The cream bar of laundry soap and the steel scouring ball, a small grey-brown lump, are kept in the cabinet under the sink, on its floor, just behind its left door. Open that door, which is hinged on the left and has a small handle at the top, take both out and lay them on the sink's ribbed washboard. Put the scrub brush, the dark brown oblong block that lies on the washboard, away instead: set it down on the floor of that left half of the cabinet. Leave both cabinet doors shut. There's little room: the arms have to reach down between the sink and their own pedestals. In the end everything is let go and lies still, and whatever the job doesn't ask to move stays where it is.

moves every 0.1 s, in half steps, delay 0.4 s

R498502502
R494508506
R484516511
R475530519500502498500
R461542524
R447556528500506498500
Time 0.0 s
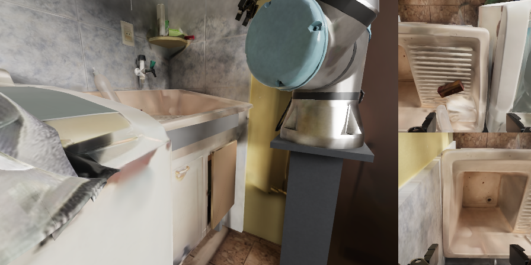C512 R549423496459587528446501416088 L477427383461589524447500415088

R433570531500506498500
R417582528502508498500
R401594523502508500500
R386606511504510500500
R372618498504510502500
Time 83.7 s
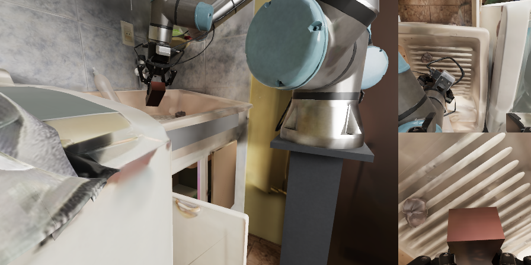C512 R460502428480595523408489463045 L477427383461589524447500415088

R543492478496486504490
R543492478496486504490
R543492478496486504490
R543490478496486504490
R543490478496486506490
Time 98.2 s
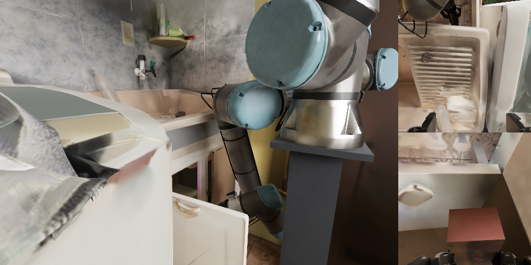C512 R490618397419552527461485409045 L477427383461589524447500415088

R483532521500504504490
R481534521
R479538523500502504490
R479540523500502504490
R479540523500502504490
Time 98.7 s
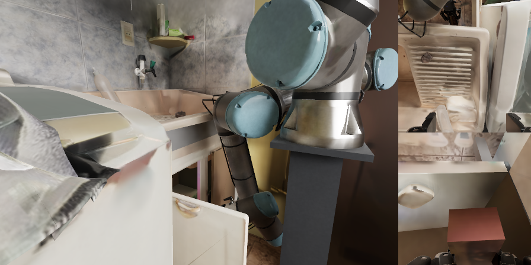C512 R487623399418549529459485410045 L477427383461589524447500415088

R477540521502504506490
R477542521502504506490
R483532515
R483532517
R483532515
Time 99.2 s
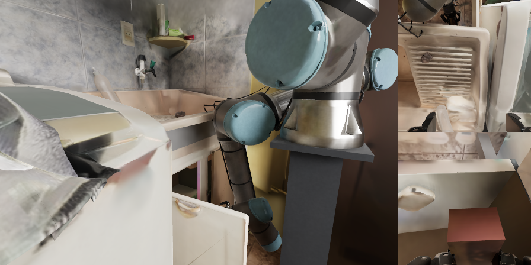C512 R484628403417547530458484411045 L477427383461589524447500415088

R481536517502502502490
R477538517502502504490
R475540517
R473540517502504502490
R471538515
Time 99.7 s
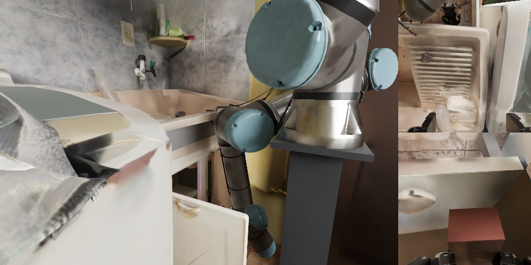C512 R480632405416545532457483411045 L477427383461589524447500415088

R471538515502504500490
R469536515504504498490
R469536515504504498490
R469536515504504496490
R467536516504506496490
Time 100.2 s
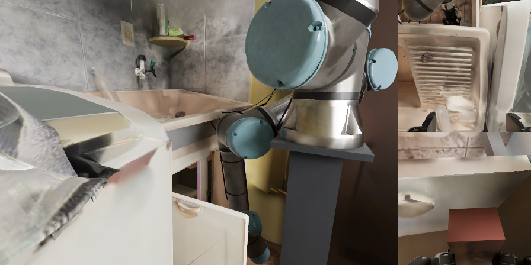C512 R476637407416543533457483411045 L477427383461589524447500415088

R467536514502506494490
R467534512502506492490
R466534510502506492490
R464534510502506492490
R472528507502504492490
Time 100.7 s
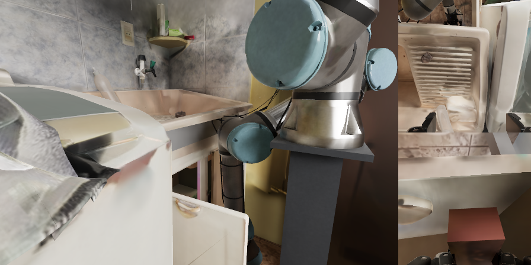C512 R471642410417543536455485412045 L477427383461589524447500415088

R474528505502504490490
R474528505502504490490
R474530503501504488490
R474530503501504488490
R476528503501502488490
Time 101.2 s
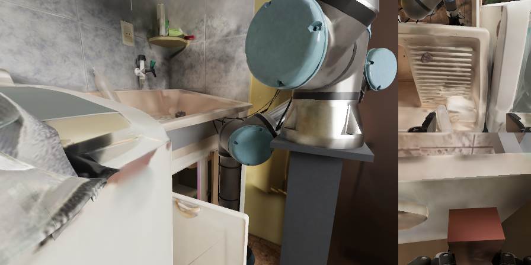C512 R465647411420546538452488413045 L477427383461589524447500415088

R478528503499502488490
R480526503499502488490
R482524501499502488490
R482522501500502490490
R482518501500502490490
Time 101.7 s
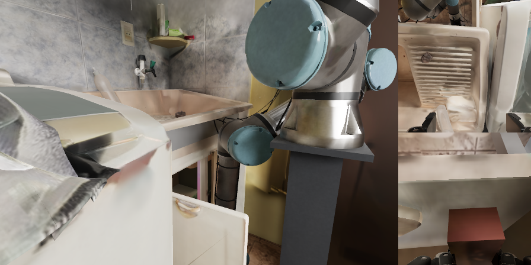C512 R460651411424551540450492414045 L477427383461589524447500415088

R484516501500502492490
R486514501502502492490
R488512501502502494490
R490510500
R490508502500502494490
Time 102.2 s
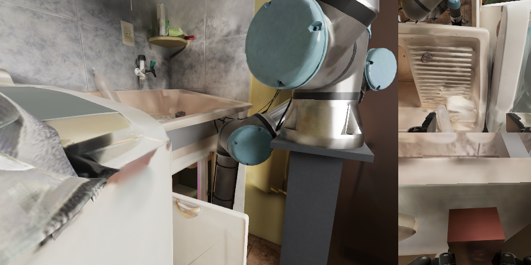C512 R458654412427555540449494414045 L477427383461589524447500415088

R492510502
R494510502500502494490
R492508502
R492506502
R492506502500502496490
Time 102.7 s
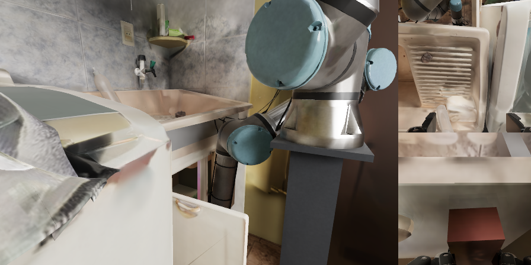C512 R457656412429557541448497415045 L477427383461589524447500415088

R494506502
R494508502500502496490
R494506502
R494506504500502496490
R494506504
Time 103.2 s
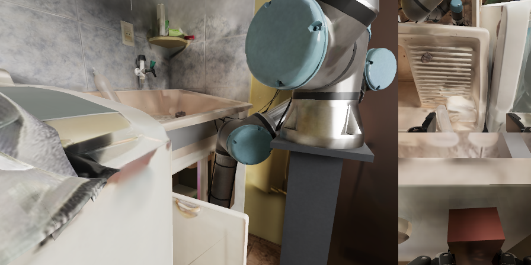C512 R456657412431559542447498415045 L477427383461589524447500415088

R494506504500502496490
R494506502
R494504502500500496490
R494504502
R496502502
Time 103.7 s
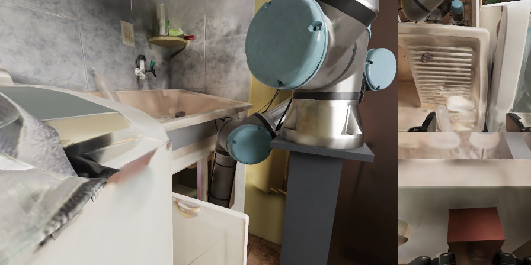C512 R455658412432560542446499416045 L477427383461589524447500415088

R496502500500500498525
R498500500500500498525
R498500500500500500525
R498500500500500500525
R500500500500500500523
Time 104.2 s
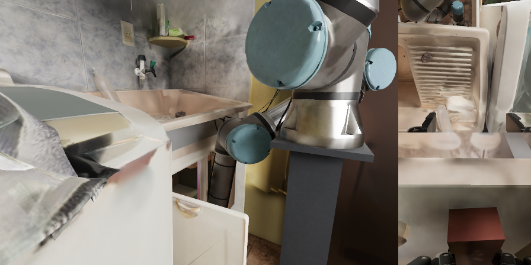C512 R454659413433561542446500416045 L477427383461589524447500415088

R500500500500500500508
hold
hold
hold
hold
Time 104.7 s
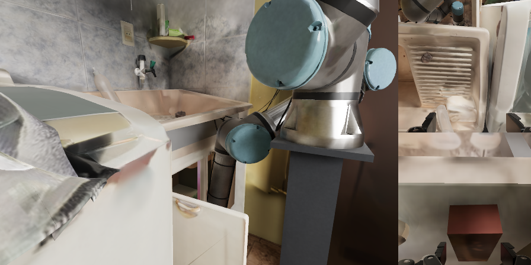C512 R454659413434562542446500416070 L477427383461589524447500415088

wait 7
R506490508502506504500
R511482518504512510500
R515472527507518514500
R518464533507520516500
R522464537507524516500
R524462541507524516500
R528468541507524514504
R526470541507524512500
R522476535504520510500
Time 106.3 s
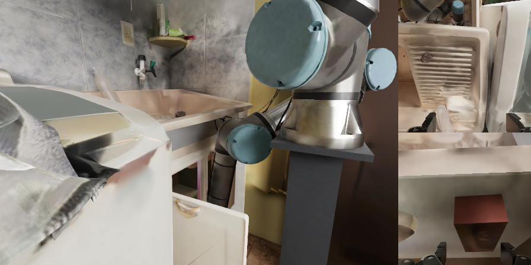C512 R455655416433557548441499419070 L477427383461589524447500415088

R522482533504520508508
R519488531502518508505
R519490529502518506500
R517494523502516504500
R517498521502514502500
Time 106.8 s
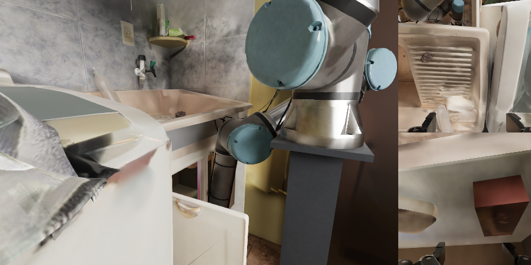C512 R459651422436551557432497427074 L477427383461589524447500415088

R517502519502512502500
R517504519502512500500
R515504517500510500500
R515506517500510500500
R515506515500510500500
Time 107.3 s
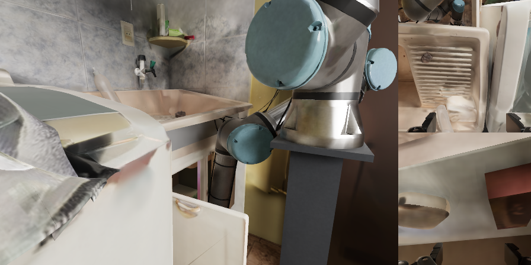C512 R461649426440548563426495433078 L477427383461589524447500415088

R513506513500508500500
R513506511502508500506
R511506512502506500506
R510508510502506500506
R510508510500506498506
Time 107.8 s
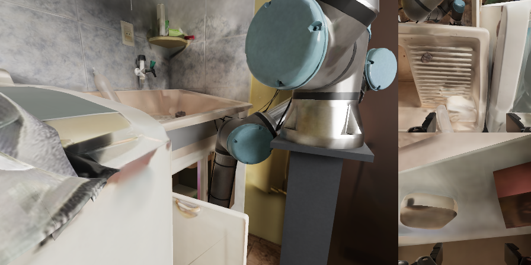C512 R463649428443548567423495437078 L477427383461589524447500415088

R510508510
R510508508
R510508508500504498500
R508506508
R506504508500504500500
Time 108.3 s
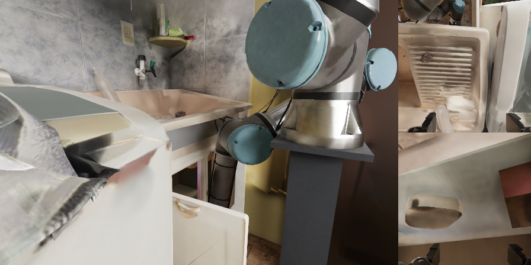C512 R464650429445547569420495440084 L477427383461589524447500415088

R506504508
R508506508500504500500
R508506508500504500500
R508508508502506498500
R510508508
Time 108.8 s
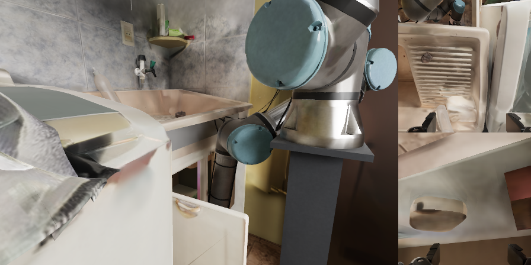C512 R465651430446548569419495441084 L477427383461589524447500415088

R508508508
R508506506
R506506504
R506504502
R506504502
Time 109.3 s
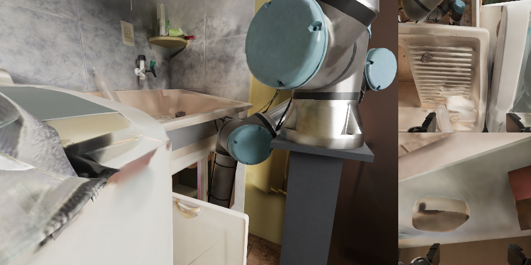C512 R466651431448548571418496443084 L477427383461589524447500415088

R506504502
R504504500
R504504500
hold
hold
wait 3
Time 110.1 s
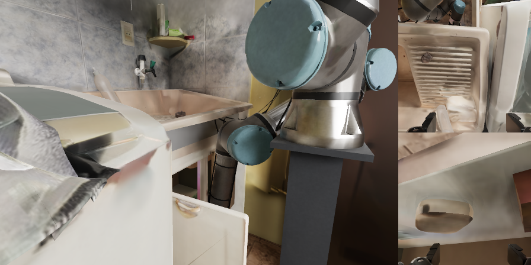C512 R467652432449548572418497444084 L477427383461589524447500415088

R506504508500506500500
R513510515500512498500
R515510517500512498500
R519516521500514498500
R519518523500514498500
R519520523500514496500
R517518519500512496500
R517518517500512496500
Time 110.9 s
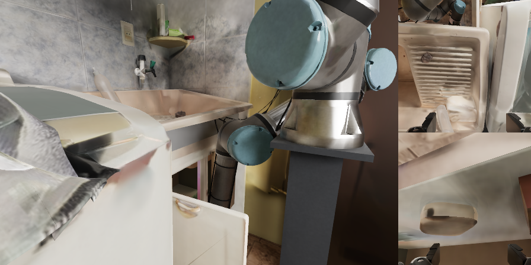C512 R468653433452548573416497446084 L477427383461589524447500415088

R515518515500510498500
R513518515498510498500
R511518516498510498500
R511518514498508498500
R509516514498508498500
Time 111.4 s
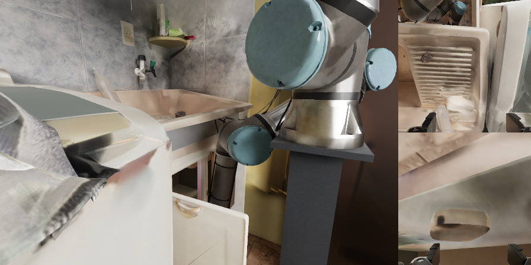C512 R470656436457549576412498452084 L477427383461589524447500415088

R509514512500506498500
R506512510498506498500
R506512510498506498500
R504510508498506498500
R504510508
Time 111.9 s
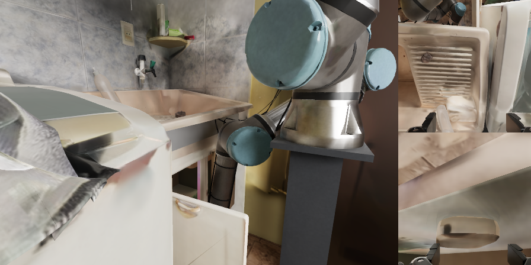C512 R472658438461550578410499456084 L477427383461589524447500415088

R502508506
R500508506498504498500
R502508506
R502508506
R502508506498504498500
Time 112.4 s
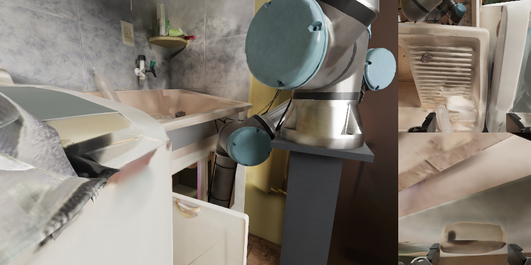C512 R473660439464551578409499459084 L477427383461589524447500415088

R502508506
R502508506
R500506506498504500500
R500506504
R502508504
